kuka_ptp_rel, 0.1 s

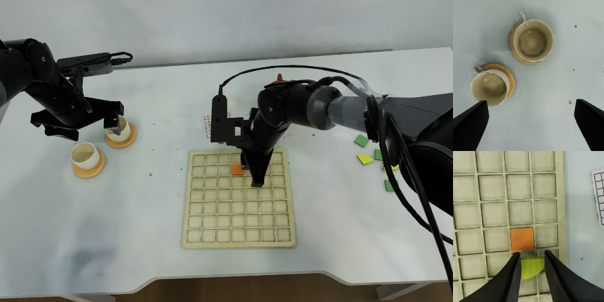R joints 43 124 -86 10 41 -65, 373 -13 32, 12 26 -96, 99 -5 11, 24. L joints 8 108 -83 -2 59 -8, 411 288 120, 17 -2 -99, 6 -100 3, 83. Camera 20 -2 630, 54 4 -84, -3 -100 -7

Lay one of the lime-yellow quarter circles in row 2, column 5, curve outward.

R: PTP_REL {A1 -0.13, A2 0.02, A3 -0.04, A4 0.03, A5 0.08, A6 -0.15}
R: GRIP(12.3)
L: GRIP(83.7)
